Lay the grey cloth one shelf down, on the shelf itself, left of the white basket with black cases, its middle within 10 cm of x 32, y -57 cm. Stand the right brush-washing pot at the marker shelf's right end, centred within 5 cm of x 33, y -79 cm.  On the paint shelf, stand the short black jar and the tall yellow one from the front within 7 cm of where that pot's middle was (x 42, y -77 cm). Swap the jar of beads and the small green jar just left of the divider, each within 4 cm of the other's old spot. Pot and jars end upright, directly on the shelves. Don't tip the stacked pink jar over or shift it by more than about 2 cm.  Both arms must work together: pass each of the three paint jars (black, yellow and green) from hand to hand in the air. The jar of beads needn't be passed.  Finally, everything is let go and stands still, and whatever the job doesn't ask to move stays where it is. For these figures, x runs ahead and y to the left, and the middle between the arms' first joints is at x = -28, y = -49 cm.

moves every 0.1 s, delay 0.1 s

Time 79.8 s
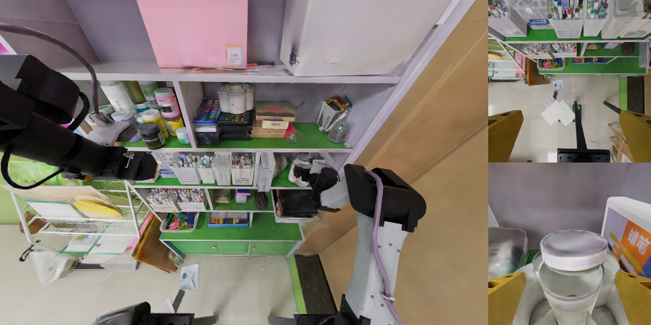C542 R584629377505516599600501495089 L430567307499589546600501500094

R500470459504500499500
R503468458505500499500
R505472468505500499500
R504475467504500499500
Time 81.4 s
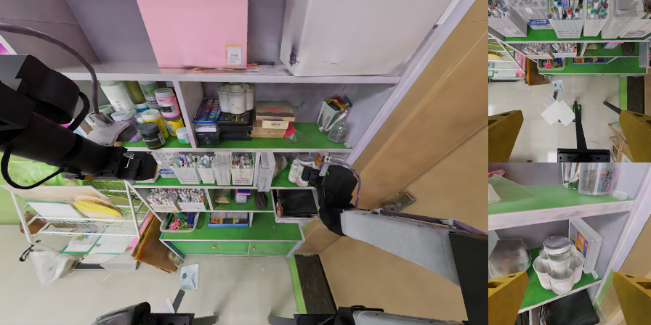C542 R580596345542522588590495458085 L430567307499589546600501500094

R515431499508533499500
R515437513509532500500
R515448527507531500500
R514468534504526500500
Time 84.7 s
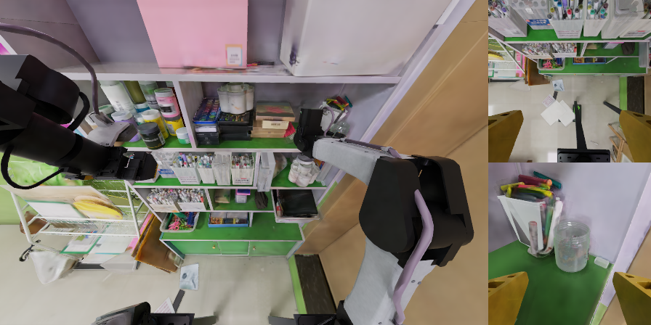C542 R591574374582515555555499417085 L430567307499589546600501500094

R522512513
R525514516
R525513518
R515508513
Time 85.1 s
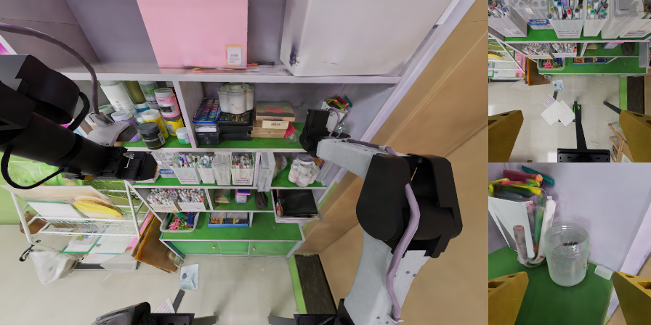C542 R600577378583516553554499416085 L430567307499589546600501500094

R512505512
R511504512
R511504511
R511506510
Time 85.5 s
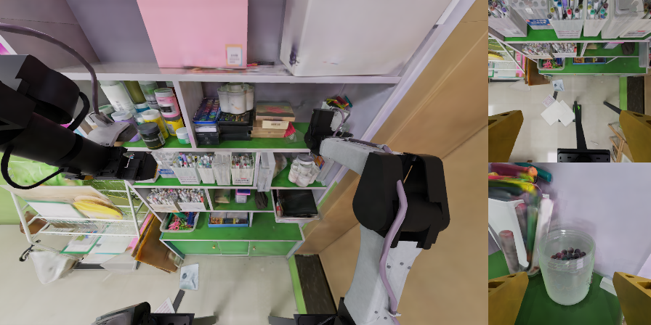C542 R605578381583516554555499416085 L430567307499589546600501500094

R508506510
R506505509
R504505507
R504505506
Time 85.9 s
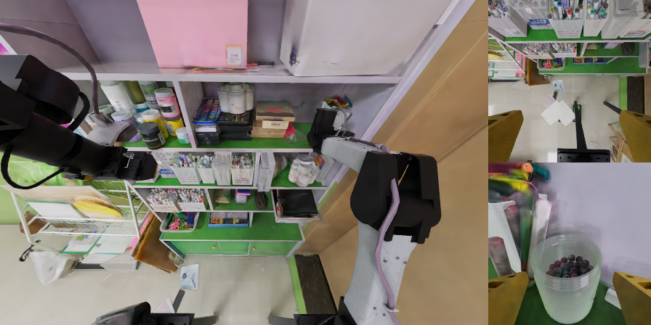C542 R608578384583515554555499417085 L430567307499589546600501500094

R505506506
R506507507
R505507506
R503507504
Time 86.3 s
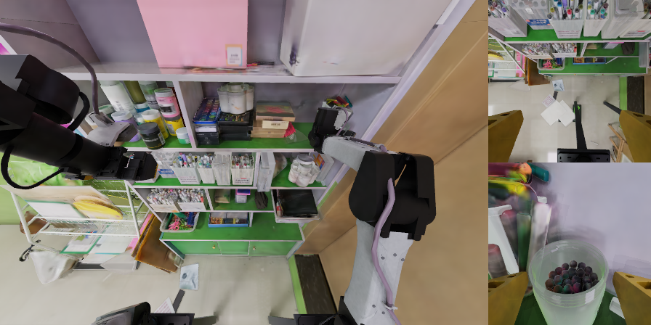C542 R610578386583515554555500417085 L430567307499589546600501500094

R500506502
R499506501
R499507501
R499507501
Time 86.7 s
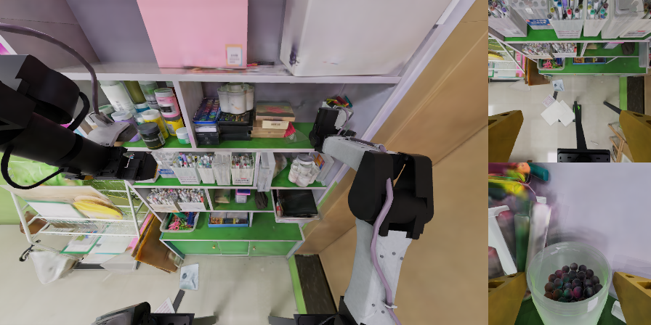C542 R610578386582515555555499417085 L430567307499589546600501500094

R499506501
R500504501
hold
hold
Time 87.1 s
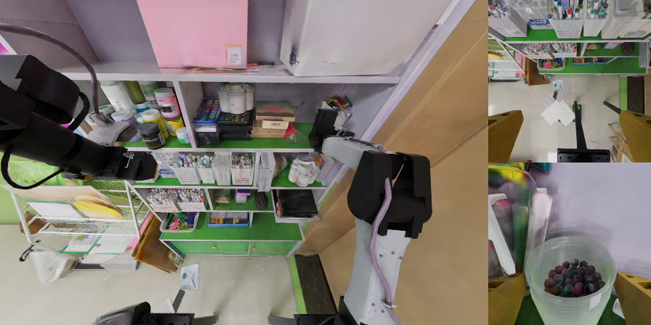C542 R610580386582516555556498417085 L430567307499589546600501500094

hold
hold
R500500500500500500468
R500500500500500500468
R500500500500500500485
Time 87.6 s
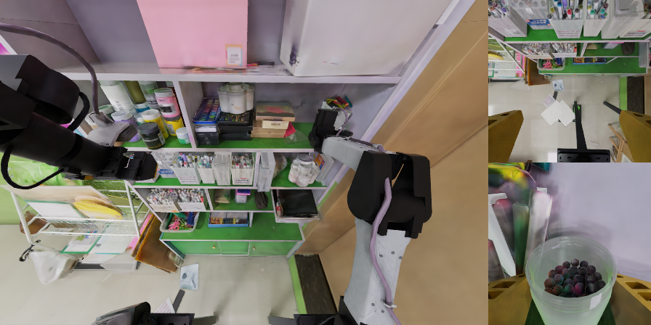C542 R610580386582516555556498417063 L430567307499589546600501500094

R500500499500501500489
R500500500500501500489
R500500499500501500489
R498493498 L495501505504501500500
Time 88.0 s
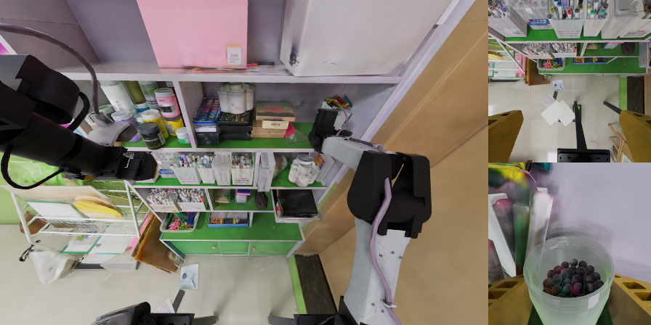C542 R610580386582516555556498417063 L430567307499589546600501500094

R497485497 L491503510508502499500
R490475492 L485506516514504498500
R483465487 L482508518518506497500
R473464479504501500490 L484507517519508497500
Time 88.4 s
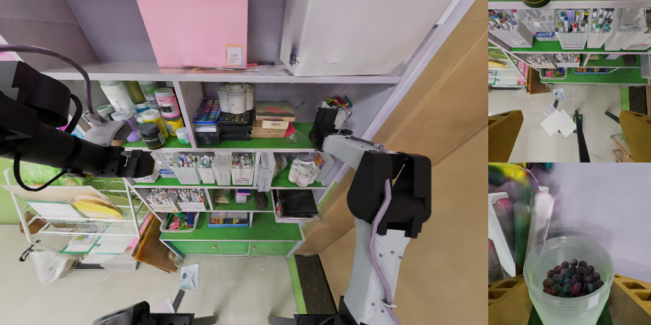C542 R610579386582519553555494417063 L424569314498581559600501502094

R462462472506500499490 L489507515517509497500
R460463469507500500490 L494506513515510497500
R461467466507497500490 L495505512515509497500
R463471465507494501490 L495504512515509497500
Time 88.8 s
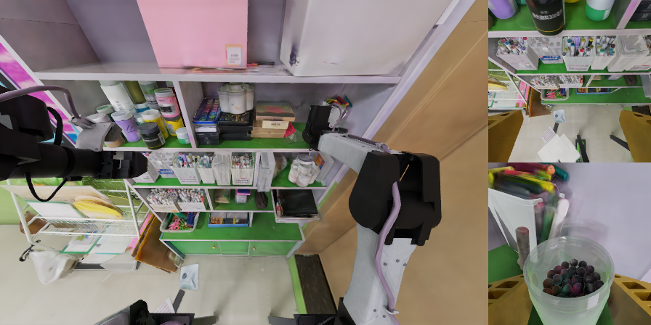C542 R597575380580519557559492420063 L417572321503567575600499497094

R462475464507491501490 L494504513515509497500
R471476473507493501490 L499503507510507497500
R468479476506488501490 L496504510513508496500
R464483475505481501490 L489504517518508497500
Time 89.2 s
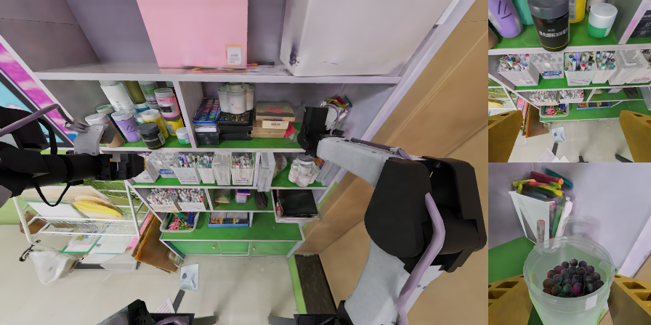C542 R589573374576518563564495424063 L413572325506556583600499493094

R470486479504484501490 L493506511513507497500
R466483480504480501490 L495512512512508494500
R462484479504477501490 L490512518516508494500
R455488475503473501490 L484516525518508493500
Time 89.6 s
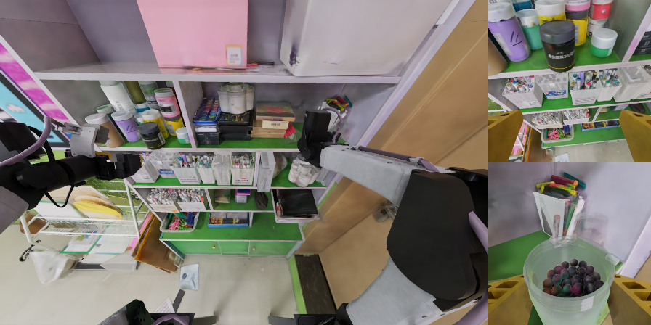C542 R579573368561519577579496438063 L406571333509532594599505488094

R450487475504470501490 L486524528516509490500
R461487482504478501490 L495522518508508490500
R460489484503478500490 L501523519503506489500
R456492483503477500490 L503516525505505493500
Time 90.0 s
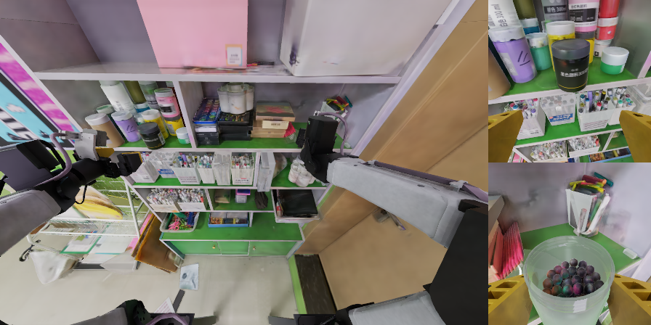C542 R569573364543519588590497457063 L401575342515517597599503484094

R461493483503480500490 L502514522504504494500
R457490484504479501490 L506519518499503493500
R454491484504479501490 L507514514498502495500
R455492484503480501490 L507509513499502497500
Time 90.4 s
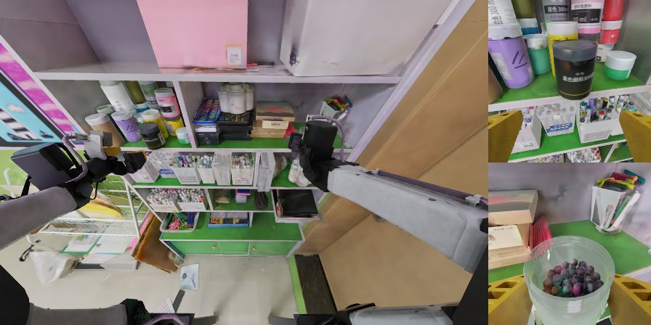C542 R559574362528519594596497472063 L402579347519515597598499481094

R456492485504481501490 L503506510
R462491487504483501490 L499502506
R466492487504485501490 L499498505
R471491487504487501490 L499498504
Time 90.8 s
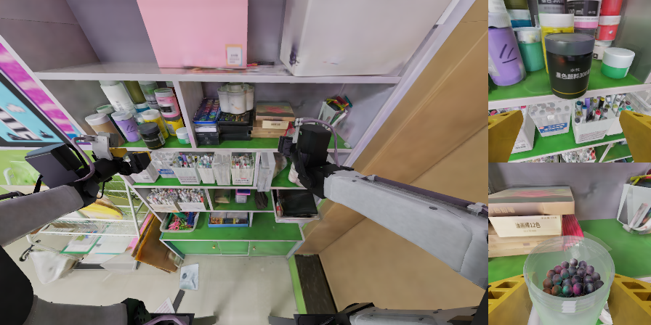C542 R547575361512520597599498488063 L403581348520516597598497480094

R475490487504489501490 L499498504
R481490487503492501490 L499498504
R483489488504493501490 L499498504
R484489488504493501490 L499498503
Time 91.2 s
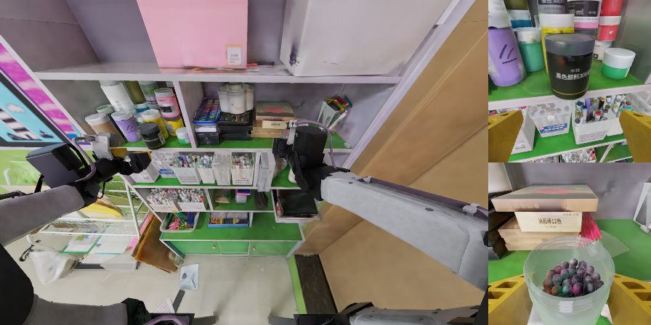C542 R542576360505520598600498496063 L403581349520516597598497481094

R485490488504493501490 L499497502
R484491488503493501490 L499497501
R484492487503493501490
R486491488503494501490
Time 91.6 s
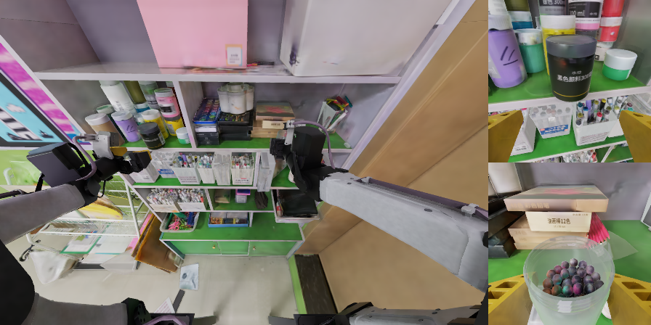C542 R539576360501520598600499499063 L403580349519515597598498481094

R489491488503496501490
R492490489503497501490
R494490489503497501490
R495490489503497501490
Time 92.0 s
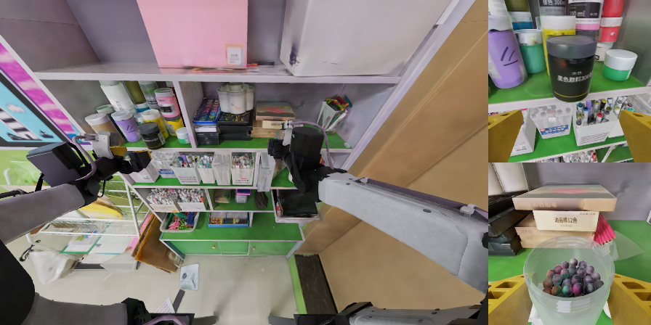C542 R538576360499520598600499501063 L403580349519515597598498481094

R495490489503497501490
R495490491503498501490
R496492494503498501490
R498497497
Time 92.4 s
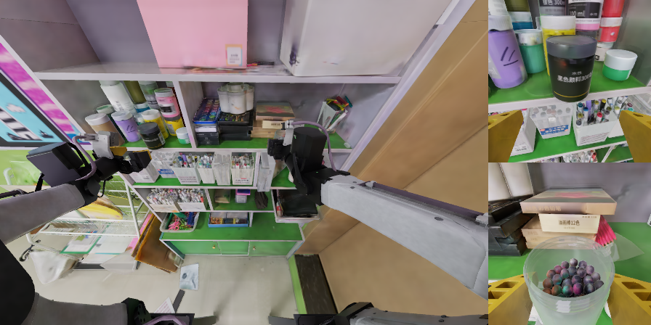C542 R536573358497517599600500503063 L403580349519515597598498481094

hold
hold
hold
hold
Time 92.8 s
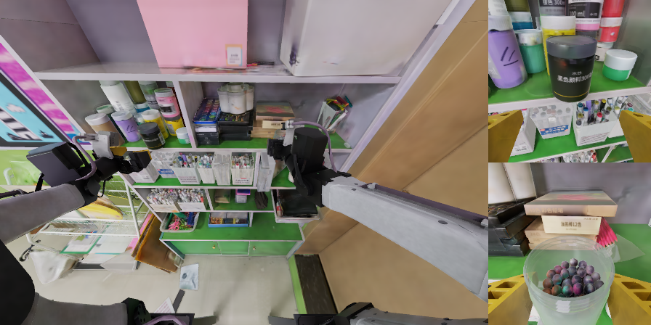C542 R536574357497517599600500504063 L403580349519515597598498481094

R500501505 L501501504
R500501509 L503502509
R500503519 L505504518
R499504529 L506506525
R499506536 L506507529
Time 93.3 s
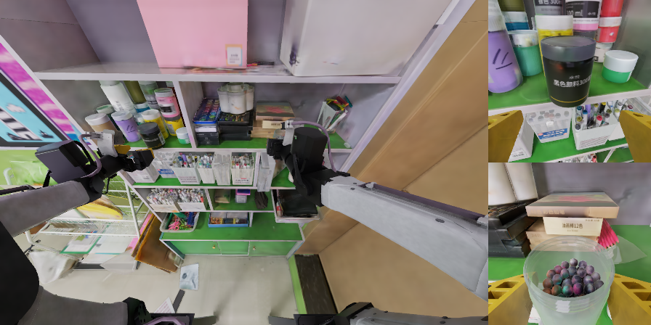C542 R535574360495517598600500505063 L405581355522515596598498478094

R501505537 L505508529
R504501528 L501505519
R505501526 L500504517
R505502525 L499502516
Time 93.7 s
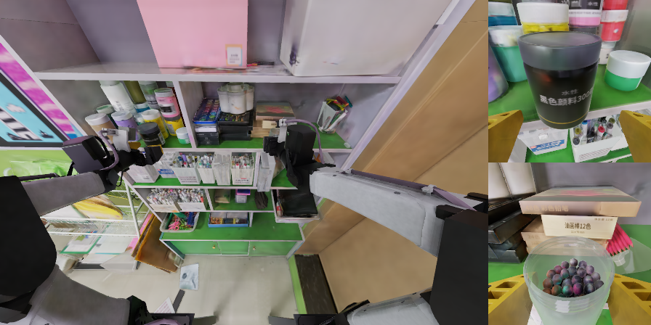C542 R534577366495518598600499506063 L407583362522516596598498479094

R505503525 L500502516
R506506522 L500504514
R506505519 L499503512
R506503518 L499502511
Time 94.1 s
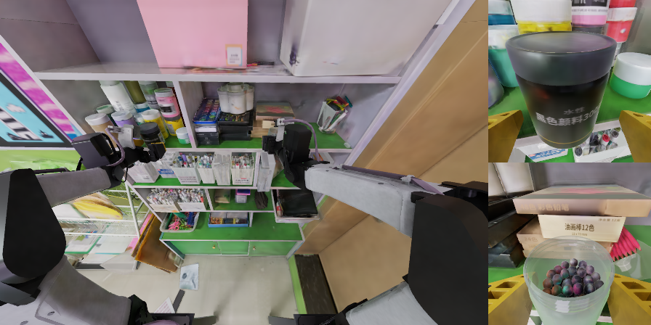C542 R533579370494517598600500506063 L408584367521516597598498479094

R507502516 L499501508
R507502515 L499502508
R507503513 L500502508
R507503513 L500503509
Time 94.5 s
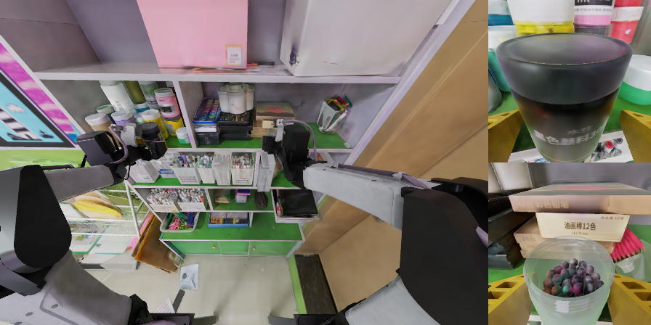C542 R533579372494517598600500506063 L408584370521515597598498479094

R507504512 L500503507
R507505512 L499503505
R507504511 L499503502
R507505511 L499502501
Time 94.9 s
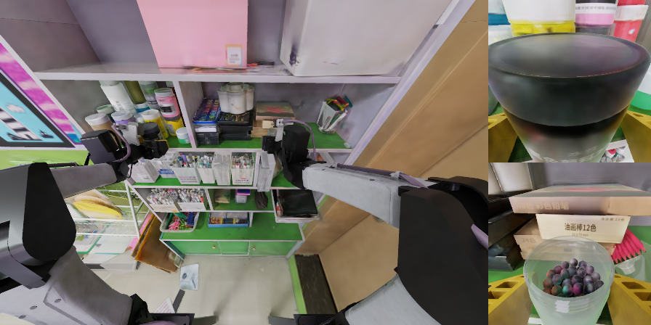C542 R533579372494516598600500506063 L408584372521515597598498479094

R507504511 L499502501
R507504511 L499502501
R506503509 L500502501
R503502505 L500502500
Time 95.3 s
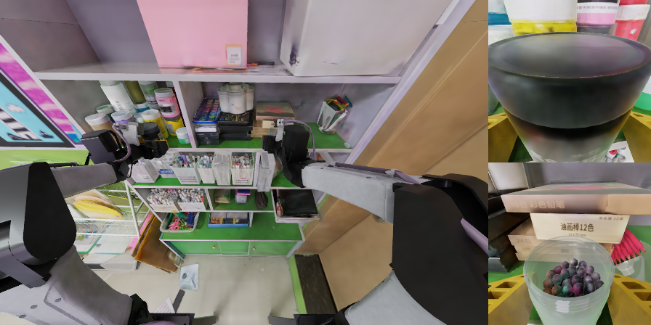C542 R534580374495516599600500505063 L408584372520515597598498480094

R501502503
R501502501
R501501501
hold
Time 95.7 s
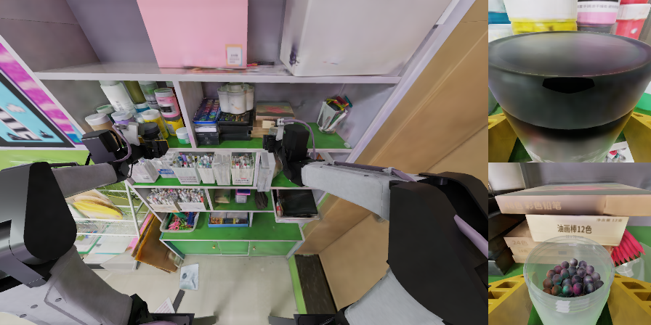C542 R535580375496516599600500504063 L408584372520515597598498480094

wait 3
R500501500499500500518 L500501500500500500464
R500501500500500500518 L500501500500500500464
R500501500500500500512 L500501500500500500481
R499502499 L500501500500500500488
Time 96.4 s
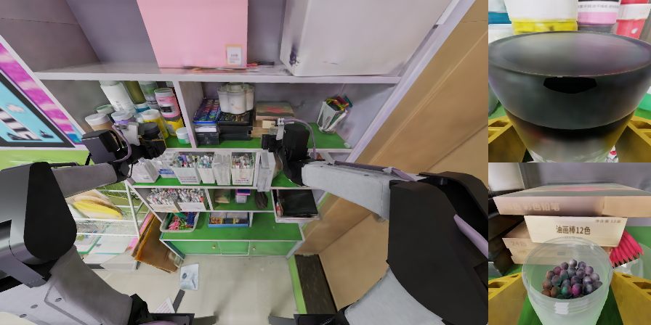C542 R535580375496516599600500504080 L408584372520515597598498480071

R499502499 L500501500500500500488
R499502499 L500501500500500500488
R499495497 L500494498
R500489495 L500487496
R500484483 L498476488
R501475472 L496466480
R501470459504499501500 L496464468
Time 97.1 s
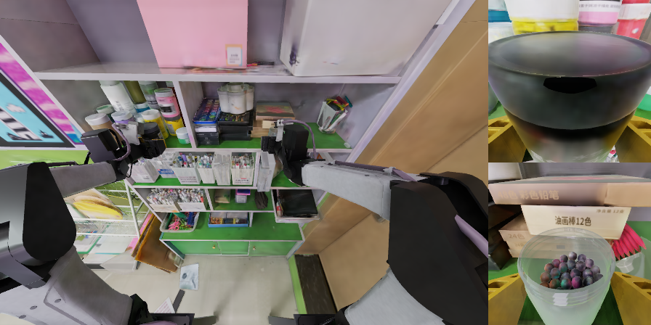C542 R535580373496520598600499504080 L408584371520519596598495481071

R501474450504497501500 L493463459504501503490
R498485452502496501500 L494463456506501503490
R493494454501489500509 L507463454507506504490
R491498455500483501509 L520464453508512505490
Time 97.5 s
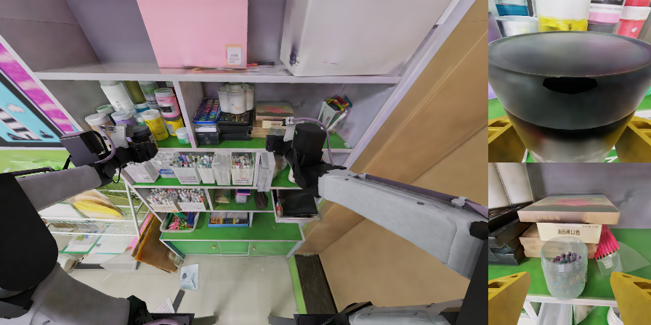C542 R537573358492515598600500509086 L404582359518522596598492484071

R490499463500483501505 L523467460508513505490
R490497468502482501500 L533470467508517505490
R490499470502481500500 L542475471508520505490
R491501472501481500500 L545479473507521504490
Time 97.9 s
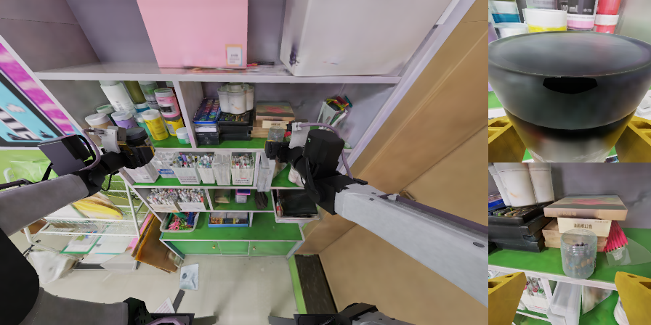C542 R535572351477515596597502522089 L410580352527520594596492474071

R489498471503479500500 L549480474507523504490
R489497470503478501500 L553479475508524504490
R488500470502479501500 L552479475509523504490
R487499470503478501500 L553480474508524504490
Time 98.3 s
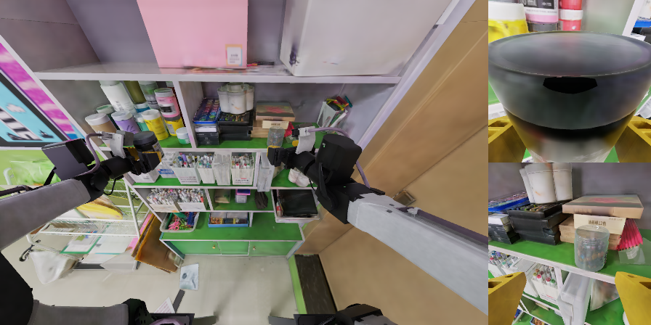C542 R534572345461513591592503539089 L422581347544520588590491457071

R487498468503477501500 L553482473508524503490
R488499469503478501500 L550482474509523504490
R487499468503478501500 L551482473509524503490
R487500467503478501500 L551482471509524503490
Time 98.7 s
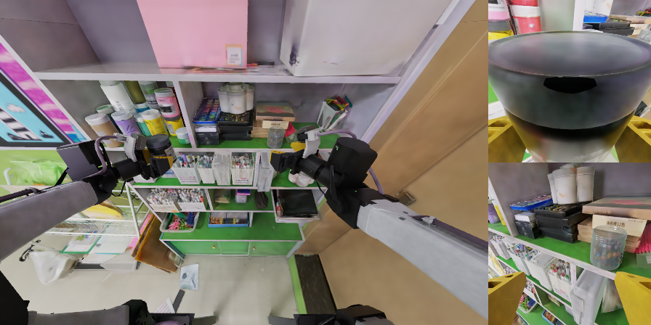C542 R532571339444510582583504556089 L435582343559519578580491441071

R488500467503479500500 L550482471509523502490
R489499467503478500500 L550482469509523502490
R489499467504478501500 L550483469509523501490
R489500467503478501500 L550483468509523501490
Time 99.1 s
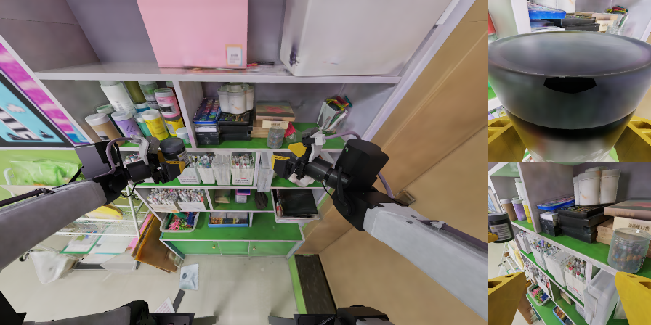C542 R530569332428506569569504572089 L451582337575519564566491425071

R488502466502478501500 L550484467509523501490
R488503466502479501500 L549483466509523500490
R488503466502479501500 L548483465509523500490
R490504473501484500500 L535483471509518499490
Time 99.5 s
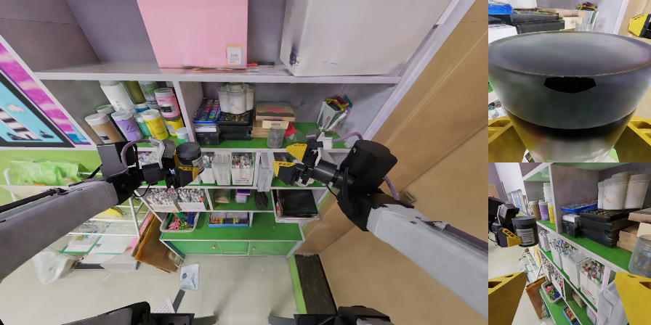C542 R527569326417503556556503583089 L463583332584519550553490416071

R489505473501485500500 L534482471510518499490
R488505472501484500500 L537482469509518499490
R487506470501483501500 L544482465508521498490
R489506474501486501500 L535481469508518498490
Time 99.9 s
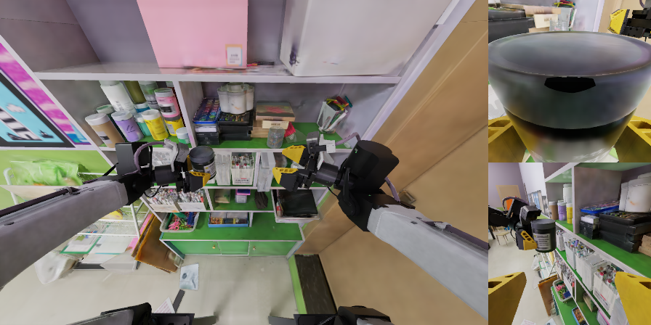C542 R524568320409501542542500591089 L476584326591519536538492408071

R485508474499486501500 L533482469508518497490
R480509473498485500500 L535482469508518497490
R477509471498484500500 L541482466508520496490
R479508474498486500500 L532482470507517496490
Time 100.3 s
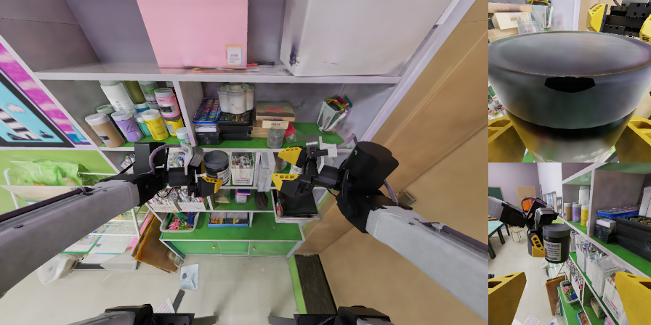C542 R520568315405501532532499595089 L487584321595519525527493404071

R483509478497489500500 L527483472506516496490
R486509481497492500500 L524485474505515496490
R487509483497493500500 L524485475505515496490
R488509485498494500500 L520485478505513496490
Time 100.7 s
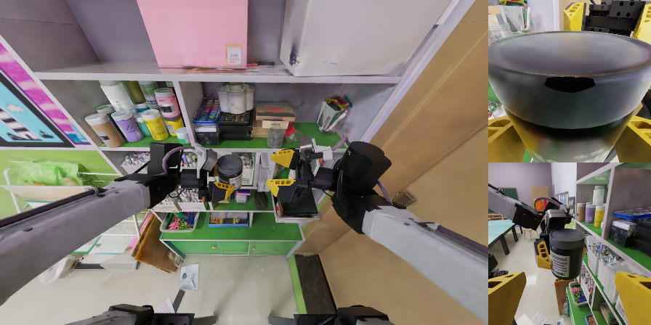C542 R516568312403501524524500597089 L495583316597519514516494401071

R490508486498495500500 L516485482505512496490
R491508487498496500500 L512485485505510496490
R493508488498496500500 L510484486505510496490
R494508489498497500500 L509482487505509495490
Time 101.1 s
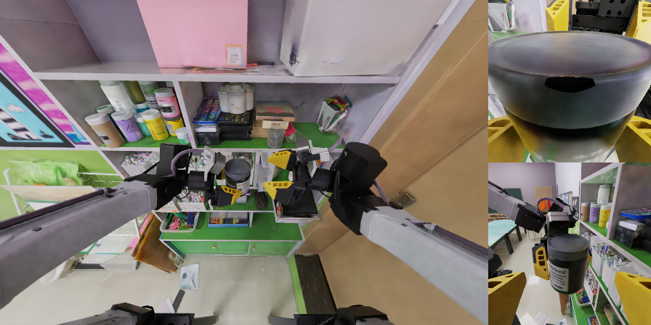C542 R515568311402501522522500598089 L499584313598519509510493401071

R495507490498497500500 L509482487506509495490
R495507490498497500500 L510481487505509495490
R495507490498497500500 L510482486504510495490
R495507490498497500500 L507482488504509495490
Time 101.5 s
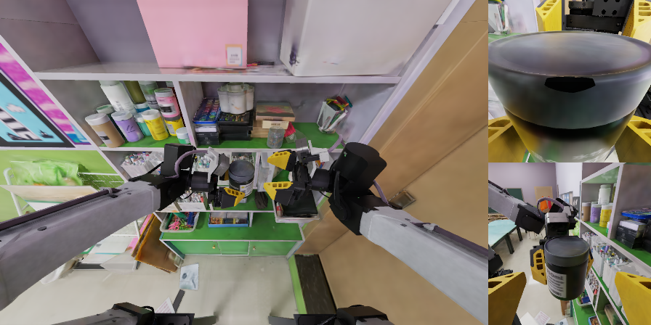C542 R514569310402501521521500598089 L502585312598519506507494400071

R497504492 L504481490505508495490
R498501494 L502479491505507495490
R499499496 L502479491505507495490
R500498497 L502478491505507495490
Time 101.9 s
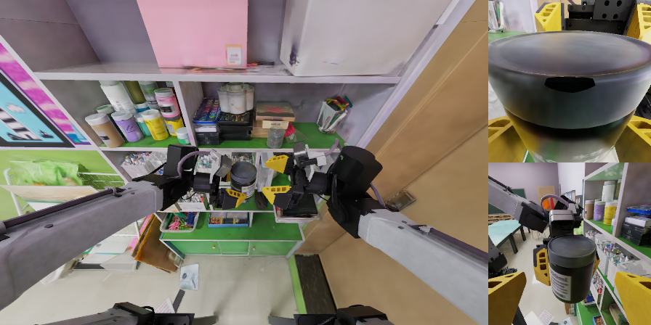C542 R514570308402501519519502598089 L503585311598519505506493400071

L502478491505507495490
L502481491505506496490
L501487492504504497490
L500491494503503498490
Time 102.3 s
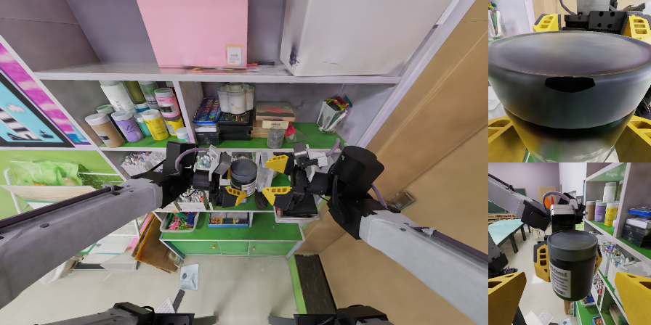C542 R514570308402501519519501598089 L503582310599516501501495400071

L500493496
L500494497
L500495499
L500498500
